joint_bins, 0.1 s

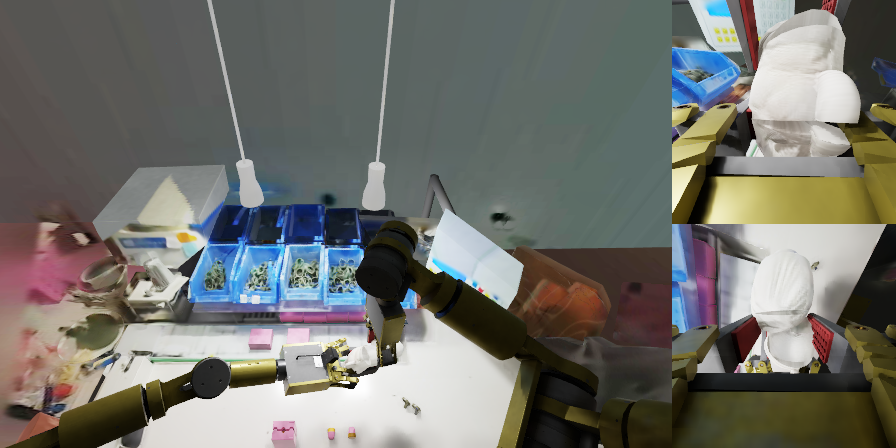R joints -59 110 -147 81 17 -113 -40, 414 -89 216, 0 1 -100, -97 -26 0, 51. L joints -100 -80 153 -84 -73 16 63, 412 -71 174, 25 -92 -31, -97 -26 0, 38. Torso joints 393. Base. Camera 59 2 905, 75 0 -66, 0 -100 0

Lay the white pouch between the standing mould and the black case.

128 128 128 128 128 128 128 234 132 125 118 127 136 136 128 95 128 128 128 128
